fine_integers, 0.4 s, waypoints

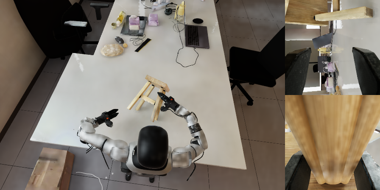R 364 -36 239, 59 80 5, -34 20 92, 35. L 277 219 114, 61 -79 -10, -10 5 -99, 39. Camera -146 40 1057, 52 3 -86, 9 -100 3
36374,-3588,23913,2054,17695,16205,3493,27671,21948,11450,-7138,19466,-17848,3891

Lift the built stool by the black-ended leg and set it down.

36947,-3841,23276,-1100,16270,13726,0,27678,21920,11462,-7129,19450,-17862,4022
